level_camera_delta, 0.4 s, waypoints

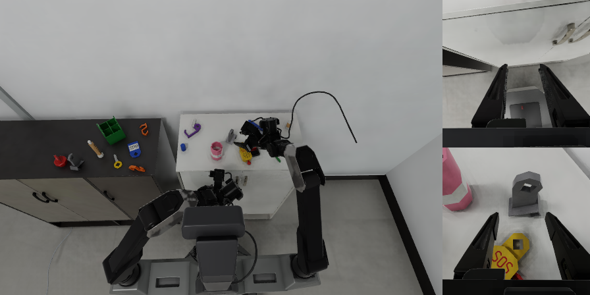R 86 898 593, -71 52 47, 50 -9 86, 58. L -11 953 381, 0 75 66, 100 7 -7, 37. Camera 958, 1 86 52, 100 -1 0

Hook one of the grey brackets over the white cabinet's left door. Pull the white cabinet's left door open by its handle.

R500498502501501501499 L552540509508496498499
